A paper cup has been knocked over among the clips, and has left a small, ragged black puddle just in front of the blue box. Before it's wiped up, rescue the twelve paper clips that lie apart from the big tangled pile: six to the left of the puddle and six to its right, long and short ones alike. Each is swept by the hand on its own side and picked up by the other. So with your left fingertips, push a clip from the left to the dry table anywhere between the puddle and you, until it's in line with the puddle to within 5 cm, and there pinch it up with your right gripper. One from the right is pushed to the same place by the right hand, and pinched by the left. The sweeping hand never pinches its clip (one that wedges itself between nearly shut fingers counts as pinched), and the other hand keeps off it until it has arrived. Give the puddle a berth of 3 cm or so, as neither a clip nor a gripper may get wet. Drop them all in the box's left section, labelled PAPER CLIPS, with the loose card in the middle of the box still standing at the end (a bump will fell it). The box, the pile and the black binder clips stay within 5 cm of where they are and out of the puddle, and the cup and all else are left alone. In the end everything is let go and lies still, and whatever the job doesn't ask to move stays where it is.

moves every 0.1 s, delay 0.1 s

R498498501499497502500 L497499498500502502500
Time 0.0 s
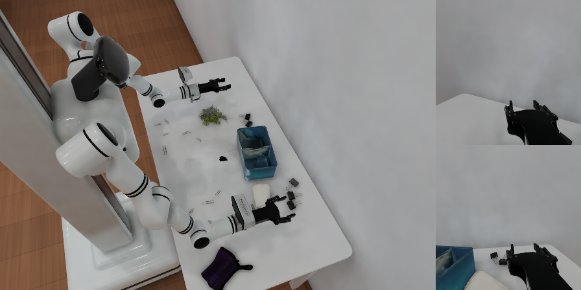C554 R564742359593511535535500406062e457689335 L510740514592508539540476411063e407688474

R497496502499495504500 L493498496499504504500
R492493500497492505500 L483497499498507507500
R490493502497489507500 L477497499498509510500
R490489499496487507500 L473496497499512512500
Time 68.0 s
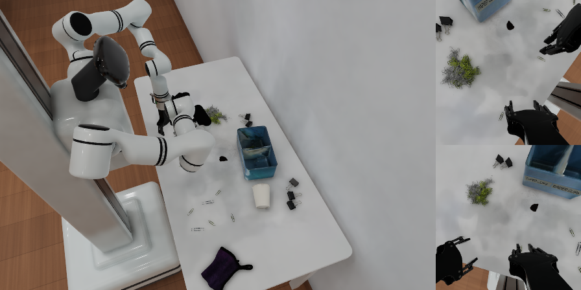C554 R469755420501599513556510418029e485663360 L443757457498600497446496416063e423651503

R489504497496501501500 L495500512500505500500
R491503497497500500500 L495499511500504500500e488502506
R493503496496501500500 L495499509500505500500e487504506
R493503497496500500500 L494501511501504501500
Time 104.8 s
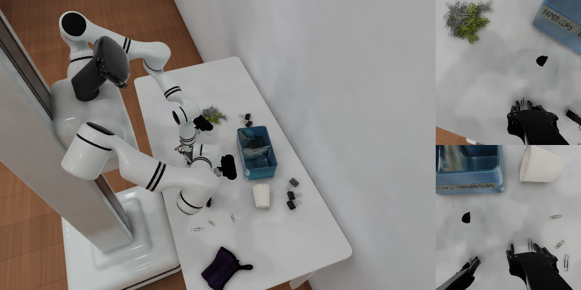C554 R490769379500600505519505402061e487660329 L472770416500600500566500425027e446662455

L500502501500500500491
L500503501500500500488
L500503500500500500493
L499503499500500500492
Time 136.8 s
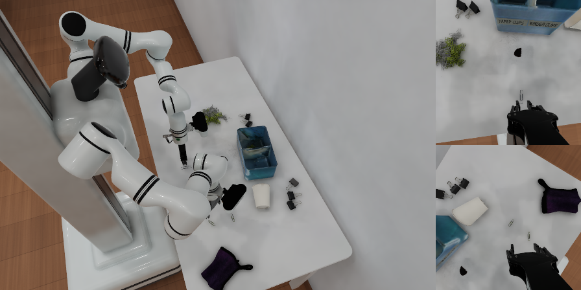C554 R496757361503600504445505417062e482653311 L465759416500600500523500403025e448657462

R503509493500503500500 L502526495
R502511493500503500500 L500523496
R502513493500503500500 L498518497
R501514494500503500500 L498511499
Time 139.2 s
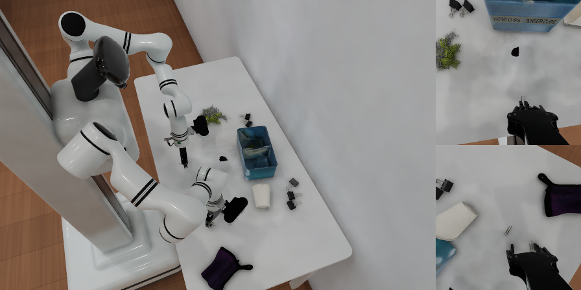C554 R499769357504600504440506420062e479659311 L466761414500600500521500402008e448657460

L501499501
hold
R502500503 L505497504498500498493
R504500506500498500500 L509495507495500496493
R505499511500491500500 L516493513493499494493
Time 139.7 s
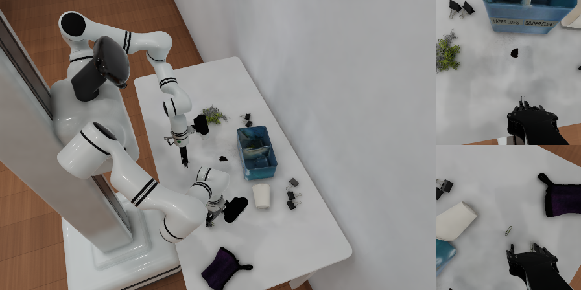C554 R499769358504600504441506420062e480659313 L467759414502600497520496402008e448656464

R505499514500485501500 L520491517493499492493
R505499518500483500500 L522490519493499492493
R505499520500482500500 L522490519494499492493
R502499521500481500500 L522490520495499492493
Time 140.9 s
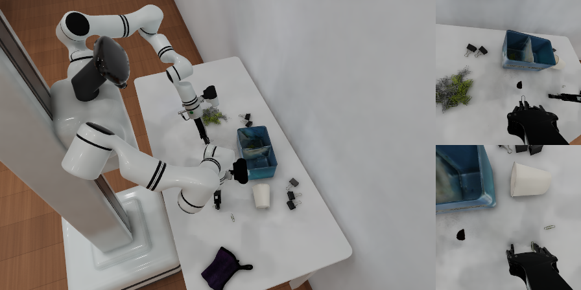C554 R499769379500600505518505402062e488659331 L492748433531593479515474405008e438650490

R491499518500481500500 L523490515500499495493
R489499517500481501500 L525490512501499495493
R488499516500480501500 L525490510501499495493
R487499518500487500500 L526490508500499494493
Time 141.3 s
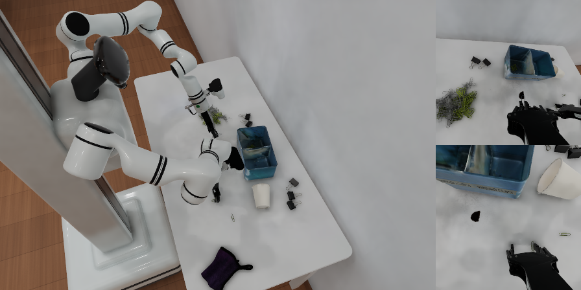C554 R495769385498600504546505411062e489659337 L501744438537591480515474405008e437648492

R487499519500492500500 L526491507501499495493
R484499526501496500500 L531492504502500494493
R482499531 L535492498501500494493
R480500534 L535493495501500494493
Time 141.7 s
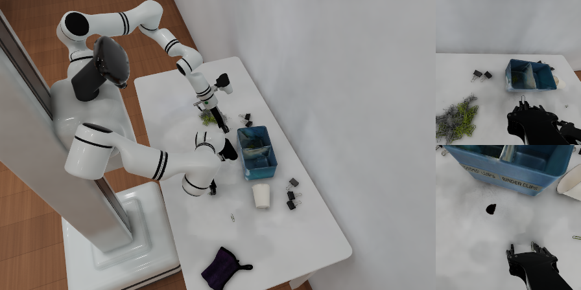C554 R490769393498600505550505414062e489660342 L511741441543588483514475404008e439648490

R487500522 L521496496501500496493
R489499520 L517500495501500497493
R489499521 L522503497501499496493
R484499530 L529509497501500495493
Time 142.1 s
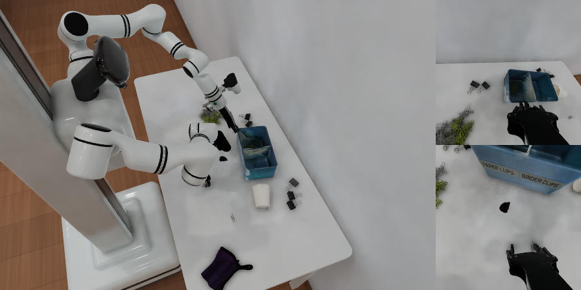C554 R485769401498600504551505414062e487662351 L521740441549586485513476404008e442649485

R482499532 L531516497501501495493
R482499532 L529518497501499496493
R484499526 L520516494
R488499519 L513513493
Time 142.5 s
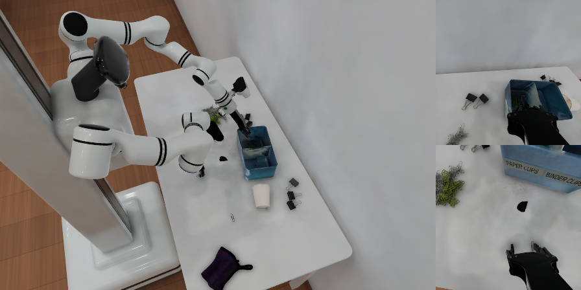C554 R478769413498600505551505414062e484664361 L534745443554583488512478403008e445654476

R491499516 L506508495499500501527
R492499515 L501503496499500501527
R491499514 L499500496499500500521
R491499512 L499500499499500500505
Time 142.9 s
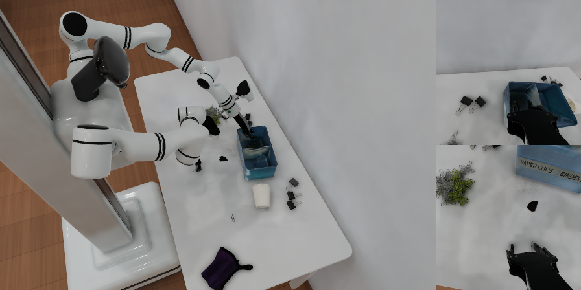C554 R475769419498600505551505414062e481664367 L536748441554583487512477404033e446656471

R492499511
R493499510 L501500502
R495499508e498494511
R495499506e499493510
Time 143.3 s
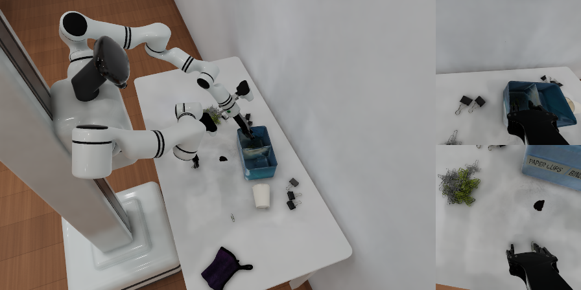C554 R473769422498600505551505414062e480664371 L536748441554583487512477404034e446656471

R499494503
R501490500
R504484493500497500500 L493496498500500500494
R505479490500495500500 L487491498500500501494
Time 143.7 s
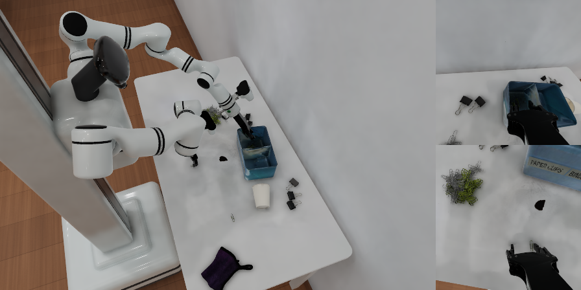C554 R472766422498600505553505415062e482661371 L535747440554583486513475404032e446655473

R509479484500491500500 L480489500500500503495
R512481480499487500500 L477488502498498505500
R515487476499487500500 L473492499497498506500
R515491475500488500500 L473495499497497506500
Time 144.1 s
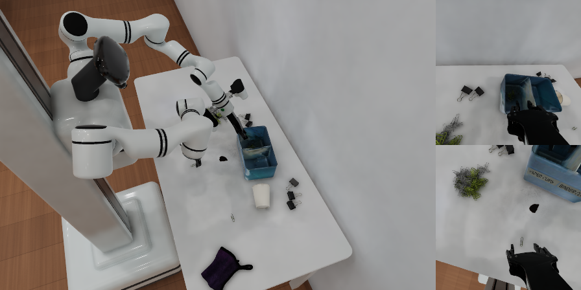C554 R475760417497600504565505424062e486656365 L527744438550585484515473405028e445652478

R515495473500488500500 L472499496497497507500
R515497474500488500500 L472500495497497507500
R515498473499488500500 L472503494497497507500
R514498473499488500500 L472505493498497507500
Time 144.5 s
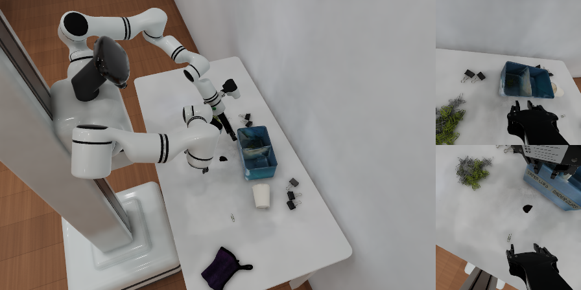C554 R482758405497600503580504440062e491653356 L514743434541589480522469407028e443650483

R513498476500489500500 L474506493498497506500
R511499480500491500500 L478506494499498505500
R509499483500493500500 L482506498500498505500
R505499490500496500500 L490504499
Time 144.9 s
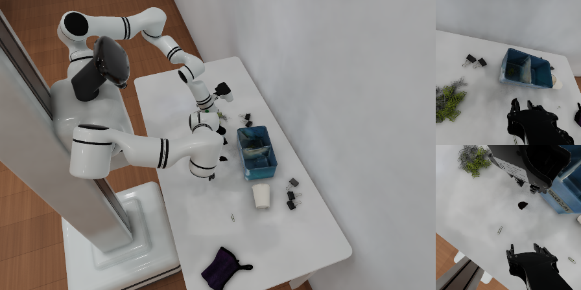C554 R487758397497600502588504453062e493651349 L505745431535591480528469409028e442650484

R504499492500497500500 L492504498500499502500
R503499493500496500500 L491504498500499502500
R503500491500496500500e499503490 L490505498500499503500
R502499493500497501500e499504490 L491504498
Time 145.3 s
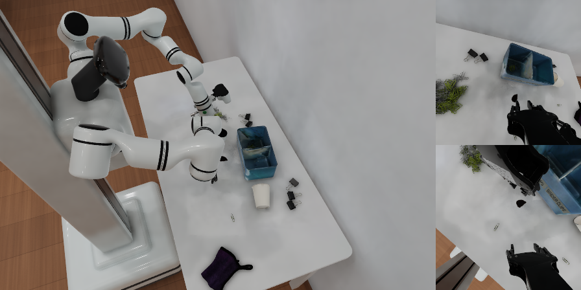C554 R488758395497600502590503457062e493650346 L503746430533592480530469410028e442651484

R503499493500497501500 L491504497500499502500
R504499493500497500500 L492504498500500502500
R504499493 L492504498500500503500
R502499496500499500500 L494503499
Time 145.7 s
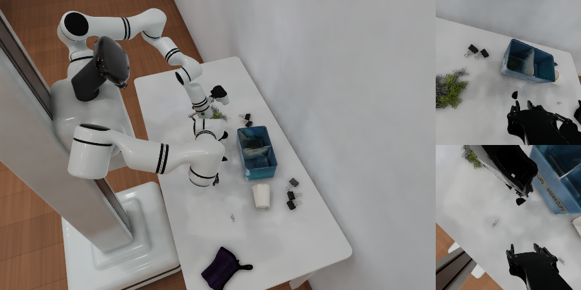C554 R490758392497600502592504462062e493651343 L500747429530593479532469410028e442651484

R501500498 L497502500
hold
hold
hold
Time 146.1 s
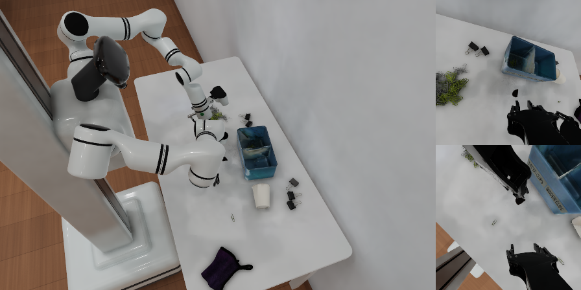C554 R490758391497600502593503463062e493651342 L499748429530593479533470411028e442651484

R505499490500494500500 L488505496501498503500
R511499479500488500500 L477509492501497507500
R515499472499488500500 L472511488502498508500
R515499473499488500500 L473510488502497508500
R514499474500488500500 L472510488504497509500
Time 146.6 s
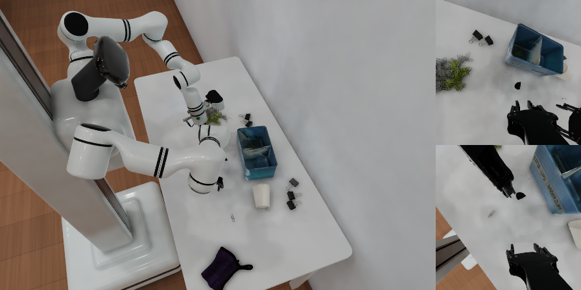C554 R494757384497600501598504479062e493649337 L491751426522596482540474412028e443652481

R515499473500488500500 L472510488505496510500
R510500482500494500500 L483506492503498506500
R509500485500496500500 L485506493504499505500
R508499486500493501500 L484507495506498506500
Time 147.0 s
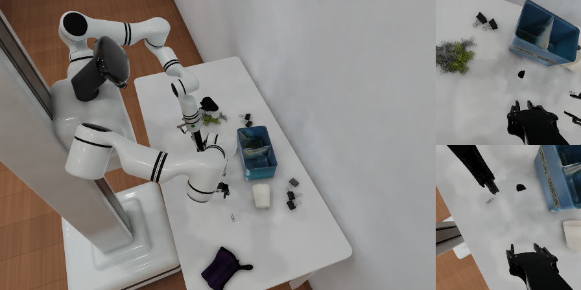C554 R499757376496600500600504494062e493647331 L482754422513598488546483413028e446654475

R509499483499493500500 L482506491505499506500
R506499490500496500500e497503492 L489504494503499504500
R504500492500497500500e497503492 L492503497503499503500
R505500491500497500500 L493503498503499503500
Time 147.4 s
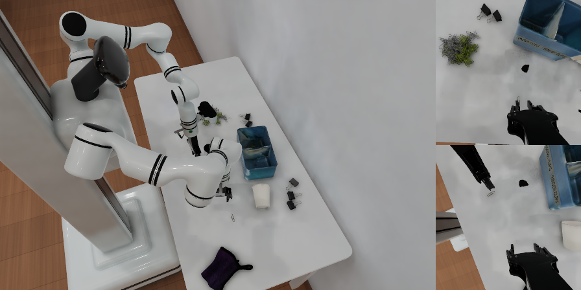C554 R501757371496600500600504503062e492646328 L477756420506600494549492413028e448654468

R505500490499496500500 L493502497503499503500
R505499492500497500500 L494502497503499502500
R503499493500497500500 L494502497502499502500
R504499493500498500500 L494502497502500502500
